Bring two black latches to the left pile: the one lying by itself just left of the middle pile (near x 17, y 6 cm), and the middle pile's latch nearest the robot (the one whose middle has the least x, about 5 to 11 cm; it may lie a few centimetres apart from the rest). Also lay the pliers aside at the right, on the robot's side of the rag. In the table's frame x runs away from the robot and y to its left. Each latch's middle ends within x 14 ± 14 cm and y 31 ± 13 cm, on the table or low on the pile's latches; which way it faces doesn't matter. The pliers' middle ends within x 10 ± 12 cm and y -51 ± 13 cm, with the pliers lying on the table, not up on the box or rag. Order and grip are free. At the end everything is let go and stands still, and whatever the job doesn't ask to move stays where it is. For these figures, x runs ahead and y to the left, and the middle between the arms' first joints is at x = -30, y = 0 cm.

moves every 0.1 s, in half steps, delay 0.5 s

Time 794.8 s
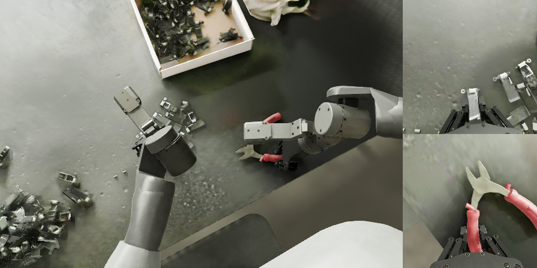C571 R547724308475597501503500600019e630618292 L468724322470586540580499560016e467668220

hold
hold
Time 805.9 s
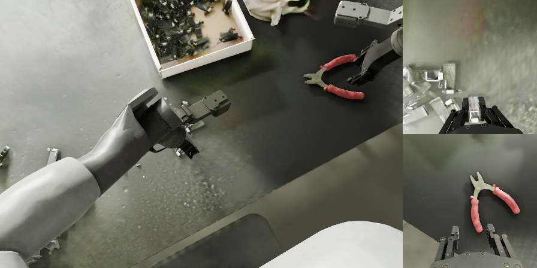C571 R587693350477597510539499592044e641597281 L495724317521597515559500419016e438624252

hold
L494468499
L486434497
L456418499503494499490
L429420494502490501490
L419434494502488501490
L427444495503488499490
L430464493500488500490
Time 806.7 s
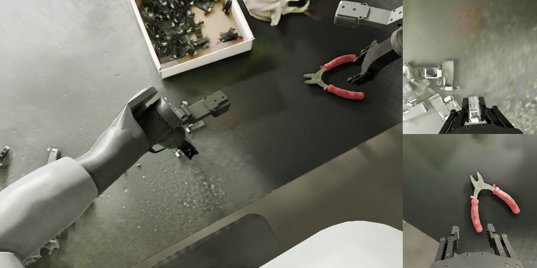C571 R587693350477597510539499592044e641597281 L494720316521597514559499419016e436622252

L434474494500488500490e469460472
L435484493502490501490e473464473
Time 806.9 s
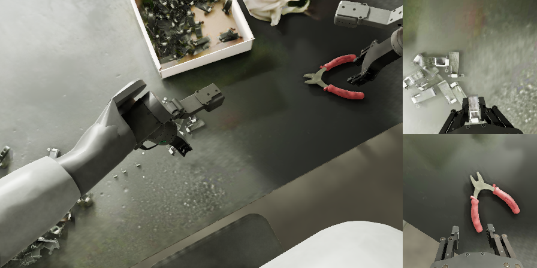C571 R587693350477597510539499592044e641597281 L489712316521597515561499421016e431618249

L426492493503490504490
L429502490500490500490
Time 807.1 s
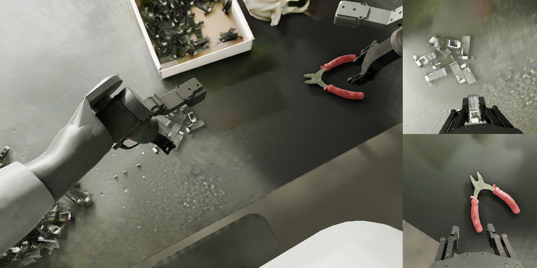C571 R587693350477597510539499592044e641597281 L481706315520597516564500423016e426614245

L432506489500490500490
L428508492501490503490
